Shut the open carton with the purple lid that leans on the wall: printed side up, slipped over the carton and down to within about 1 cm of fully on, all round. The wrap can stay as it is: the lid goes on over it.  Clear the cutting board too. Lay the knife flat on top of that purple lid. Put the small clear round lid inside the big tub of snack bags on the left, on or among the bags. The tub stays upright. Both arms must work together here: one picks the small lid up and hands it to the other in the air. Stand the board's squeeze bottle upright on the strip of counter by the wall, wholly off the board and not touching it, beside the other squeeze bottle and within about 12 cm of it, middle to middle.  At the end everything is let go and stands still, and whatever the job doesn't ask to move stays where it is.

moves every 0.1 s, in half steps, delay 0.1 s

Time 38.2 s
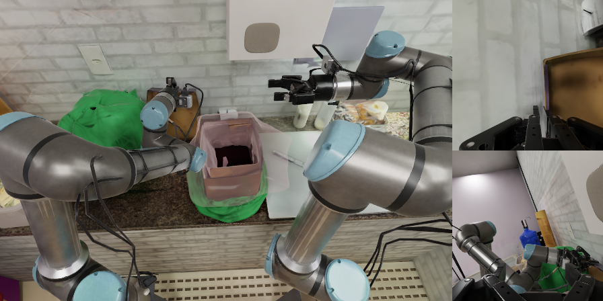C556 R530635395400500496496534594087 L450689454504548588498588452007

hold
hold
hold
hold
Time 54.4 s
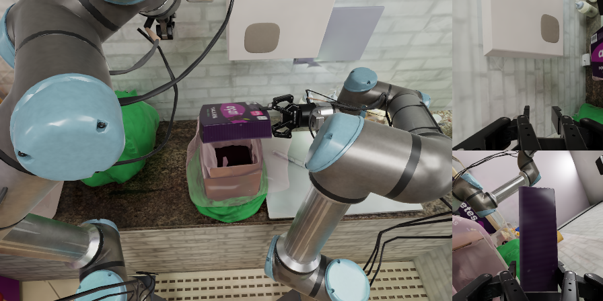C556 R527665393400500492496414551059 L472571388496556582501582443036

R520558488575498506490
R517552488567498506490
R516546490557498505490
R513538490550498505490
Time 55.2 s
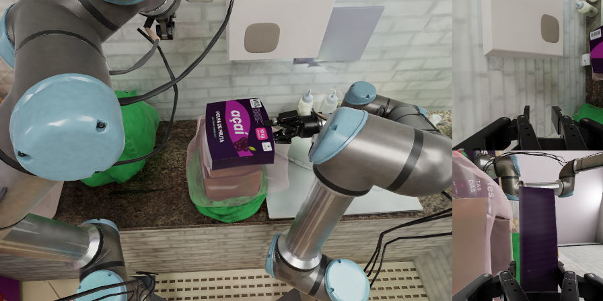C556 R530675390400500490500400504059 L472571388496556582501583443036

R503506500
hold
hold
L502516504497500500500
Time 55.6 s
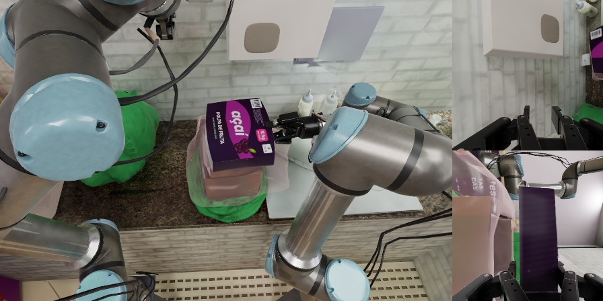C556 R531676390400500490500400500059 L472571388496556582501583443036

L508562512486500504500
L515632523472500509500
L518714532453498513500
L512796536435498514500
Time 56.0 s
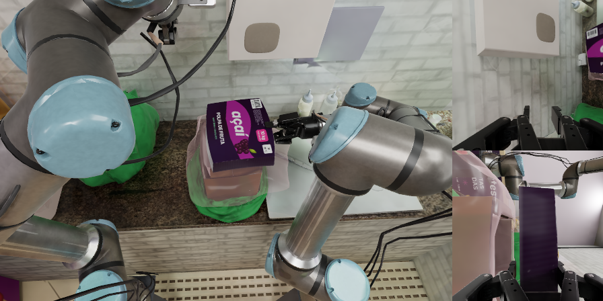C556 R531677390400500490500400500059 L473578389495560580500580440036

L506752528444498512500
L490796522431496509500
L487720513449496505500
L472768503436494502500
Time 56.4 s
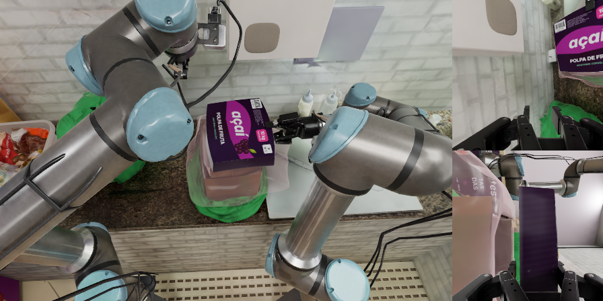C556 R531677390400500490500400500059 L474610393491578562497562422036

L474704500452496499500
L459752487437492495500
L444782470429490489500
L453732472442492489500
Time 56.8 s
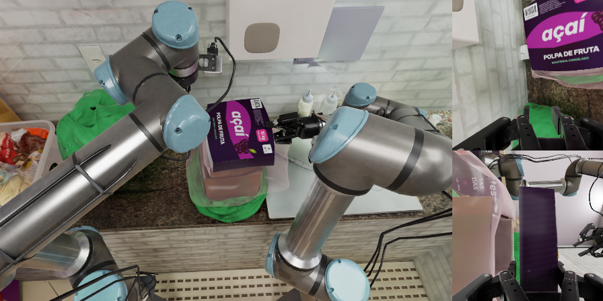C556 R531677390400500490500400500059 L470638393489590542499542409036

L444744458437488485500
L443728446440488482500
L446708443444486480500
L455666448454488481500
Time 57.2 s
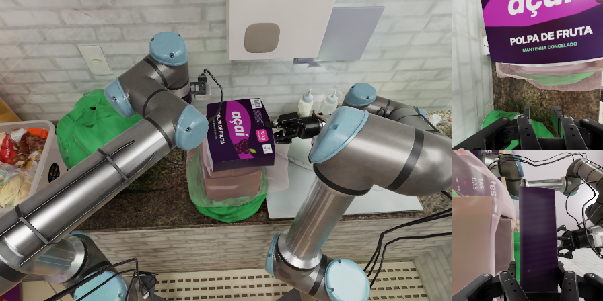C556 R531677390400500490500400500059 L464667389493598517505517402036

L469612462467492486500
L480568476481496492500
L490536487490498497500
L495520493
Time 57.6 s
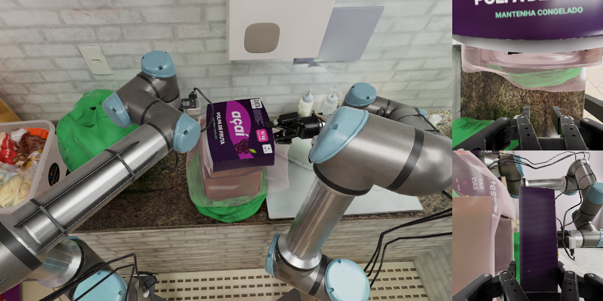C556 R531677390400500490500400500059 L460683384499600501509501400036

L498510496
L498506499
L500504500
hold
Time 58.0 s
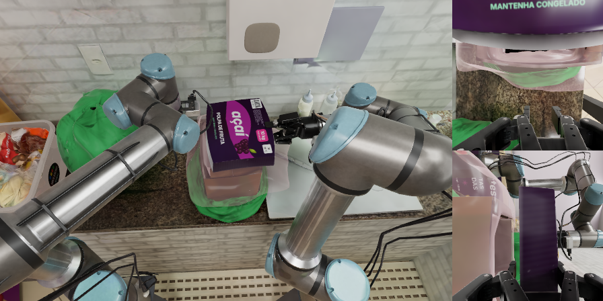C556 R531677390400500490500400500059 L459685383500600500510500400036

hold
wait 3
R487498500502502501490 L502502501501498498500
R476498498502504504490 L503506503501494498500
R470498499502506504490 L505508504500494500500
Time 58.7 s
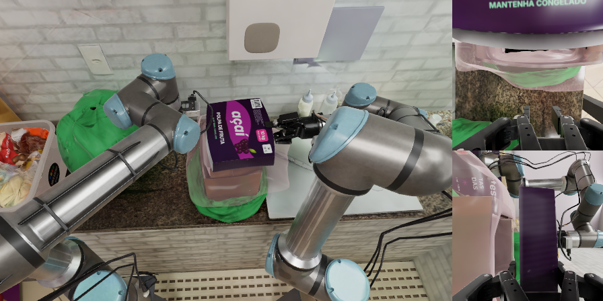C556 R531677390400500491500400500059 L459685383500600500510500400036

R463502495502504501490 L506516502
R458504494501504496490 L509524502
R457508493502502491490 L512530502
R461512494501500486490 L514536501
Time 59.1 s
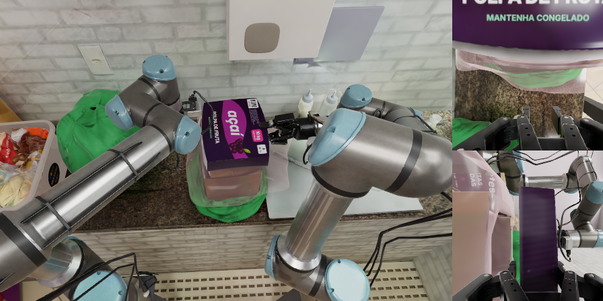C556 R526677390400499493501400499059 L460687384500600500512500401036

R470514496502500481490 L517540501
R477516497502500478490 L520542501
R483514496502500478490 L520540501
R487514497502500478490 L520540501
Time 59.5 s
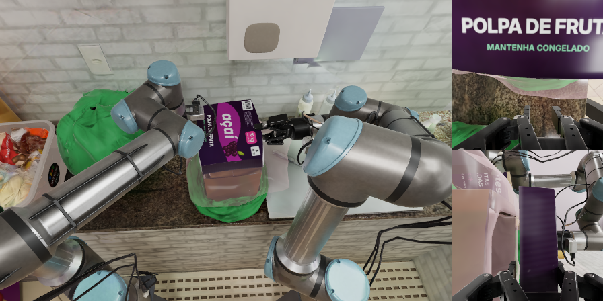C556 R523678390400507493494400499059 L462691384499600500512500401036

R487514497502500481490 L520538501
R490514497502500481490 L519538502
R490514497501500483490 L517536501
R491512498501500483490 L514532501
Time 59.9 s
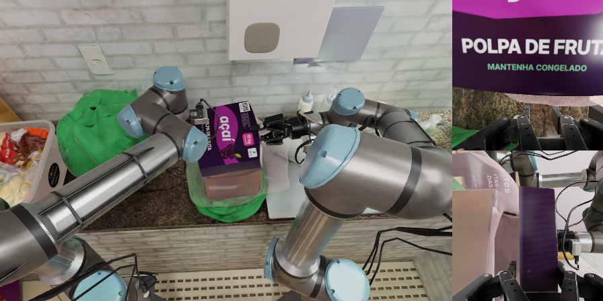C556 R521680389401515493485401498059 L464696384499600500512500401036

R491512498501500486490 L514530501
R493510497501500486490 L513526500
R494508498502500488490 L510524500
R494508498502500488490 L510520500
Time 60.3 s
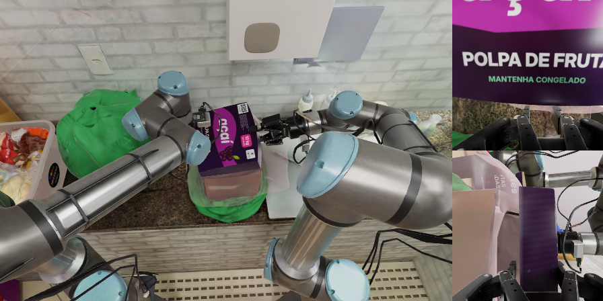C556 R520681389403521493479402497059 L466699384499600500512500401036

R494506498500500490490 L508520499
R495506496500500490490 L507518501
R497506497502500491490 L507516501
R497504497501500493490 L506516499
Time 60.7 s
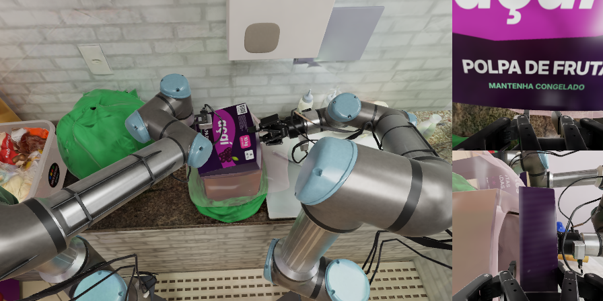C556 R520682389404526493475403497059 L467701385499600500512500401036

R497504497501500493490 L506514499
R497504497501500493490 L506512499
R497504497 L506512499
R497504497 L504510501
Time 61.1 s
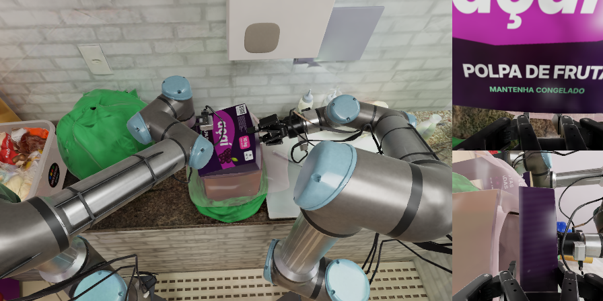C556 R519683389404529494472404496059 L468703385499600500512500401036

R498502499501498496490 L503510500
R497502500 L503510500
L503508500
R499502502500500497490 L503508500
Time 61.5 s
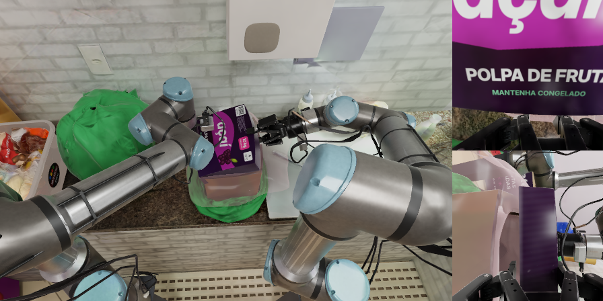C556 R519683389405531493469405496059 L468704385499600500512500401036

L503508500
R499500502501500496490 L503508500
R500502500 L504510498
L504510498
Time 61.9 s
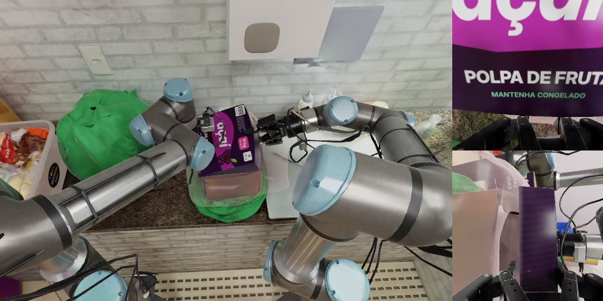C556 R519683389406532493468405496059 L468705385499600500512500401036

R498502499501500496490 L504510498
L503506500
L503504500
hold
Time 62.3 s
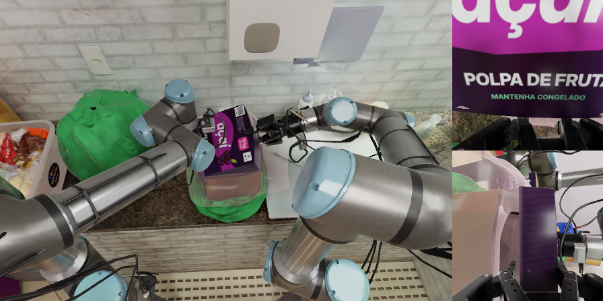C556 R519684389406534493466406495059 L469706385499600500512500401036

hold
hold
R500498500499500502514
R497494500499500502509
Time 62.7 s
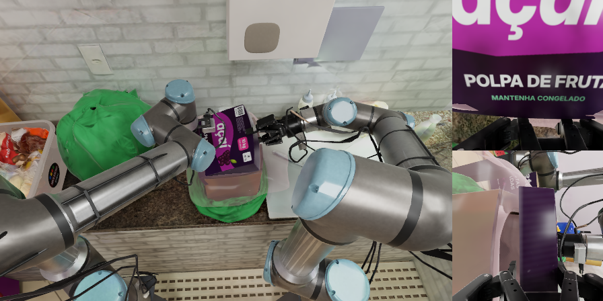C556 R519684389406534493466406495059 L469706385499600500512500401036

R497494500499500502509
R499494502500500500509
R512496502500500500509
R523494503
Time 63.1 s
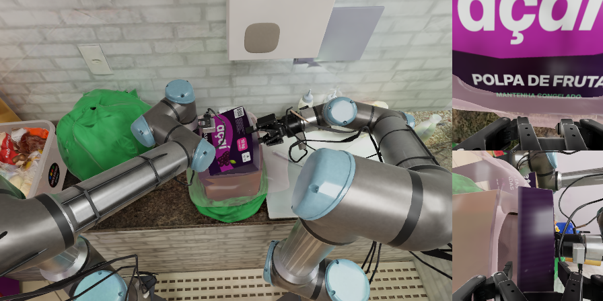C556 R518683389406534493466406496069 L469706385499600500512500401036

R535494505
R542494506
R546494506
R546494506
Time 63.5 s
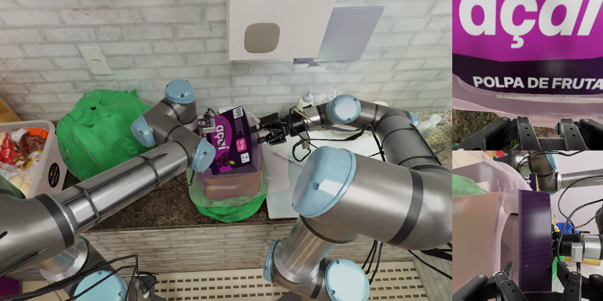C556 R522682389406534493466406495067 L469706385499600500512500401036

R549492506
R549492506
R546492506
R546490506
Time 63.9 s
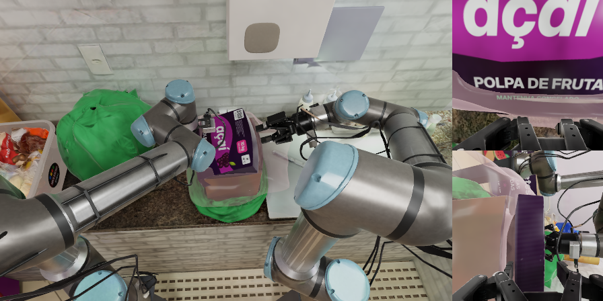C556 R527681390406534493466406495067 L469706385499600500512500401036

R546488506
R543486507
R549478506500500500482 L504490501
R553472507500500500482 L512480502
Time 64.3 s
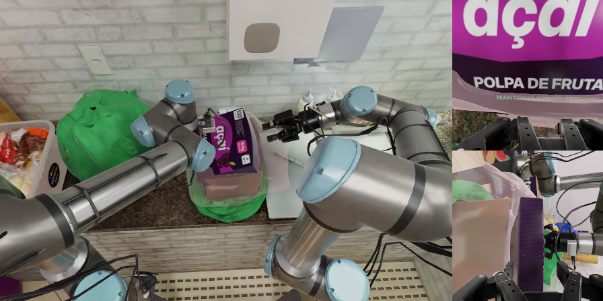C556 R532680390406534493466406495067 L469706385499600500512500401036

R553466507500500500482 L520470504
R551462507 L529462505
R549460506500500500493 L535460505
R546460506 L537460505
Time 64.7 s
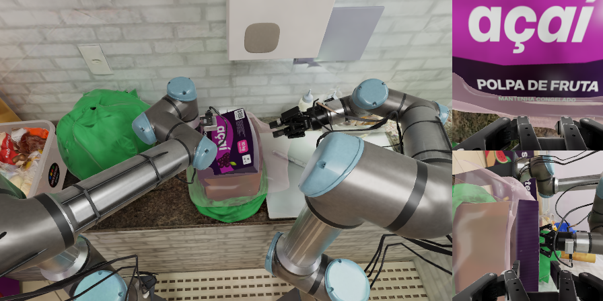C556 R538676391406534493466406495049 L471704385499600499512499401036

R535470505 L529470503
R523480503 L520480504
R514488501 L512490502
R509494502 L506494502
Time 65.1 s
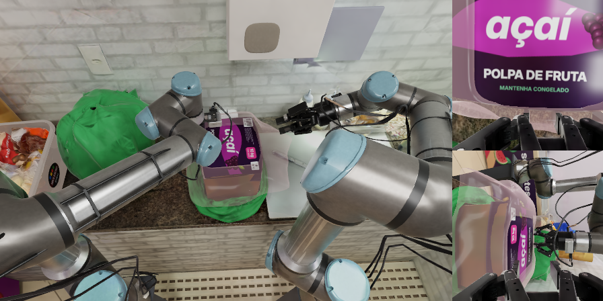C556 R542672391406534493466406495049 L474700385499600500512500401036

R504498501 L504498501
hold
hold
hold
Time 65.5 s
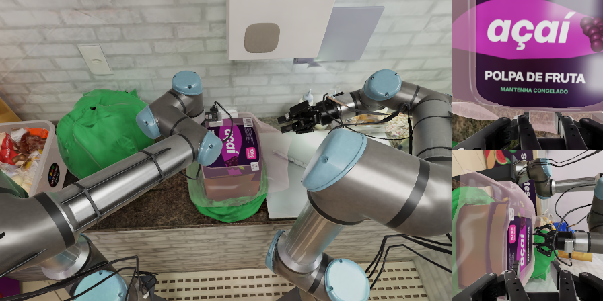C556 R543671392406534493466406495049 L475699385499600500512500401036

hold
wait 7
L486478499
L471456497
L466434491507514495500
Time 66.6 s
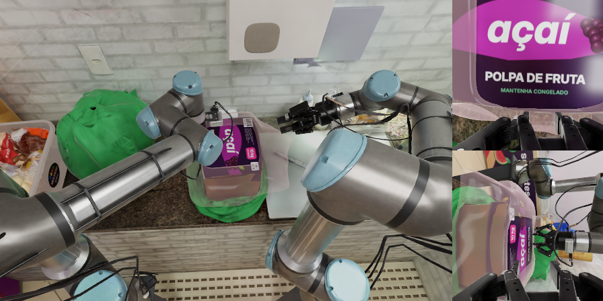C556 R543672391406534493466406495049 L475699385499600500512500401036

L464416487512528489500
L467410481518540484500
L468408476521548481500
L470408473524552480500
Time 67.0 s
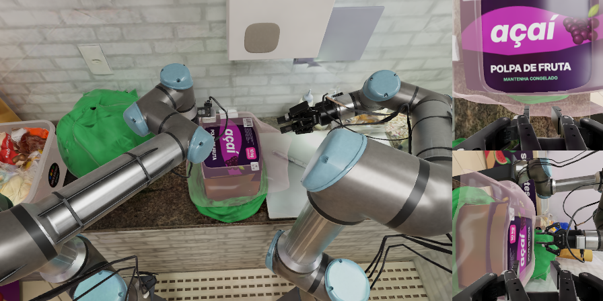C556 R543672391406534493466406495049 L471690384503600503503503400036

L472406475525556479500
L473406473525556479500
L473406473525558479500
L473406473525558479500
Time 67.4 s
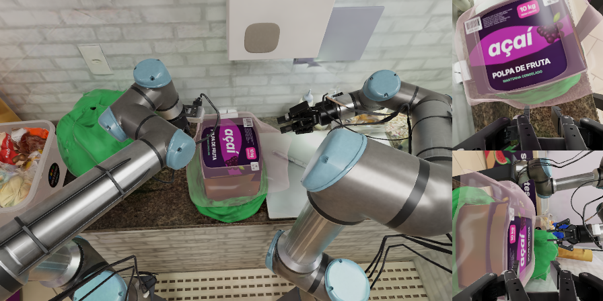C556 R543672391406534493466406495049 L467679381513598511481514403036

L473406473525558479500
L473406473525556479500
L471406472525556479500
L471406472525556479500
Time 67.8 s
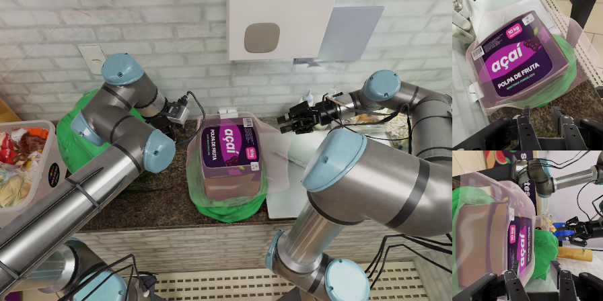C556 R543672391406534493466406495049 L464668378525595516461525412036

L471404472526558480500
L473402473528558479500
L474402471526558480500
L474404471525558479500
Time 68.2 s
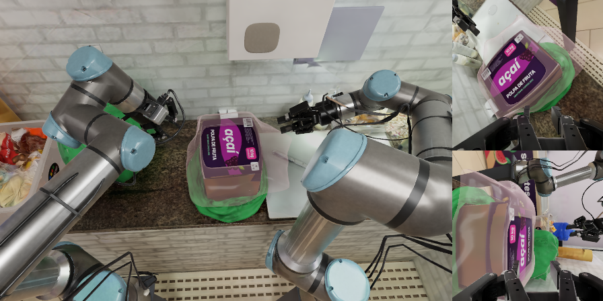C556 R543672391406534493466406495049 L461657375538591518444538426036

L474404471525556479500
L473404470525556479500
L473402470526556477500
L473402470526556477500
